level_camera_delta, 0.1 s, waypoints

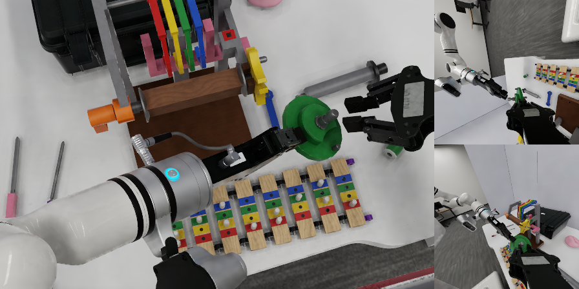R 149 569 238, -86 50 8, 21 21 96, 20. L 80 592 218, 76 46 47, -48 88 -8, 8. Camera 822, 0 94 34, 100 0 0

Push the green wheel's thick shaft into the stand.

R505496499500500500499 L500499499500500500492
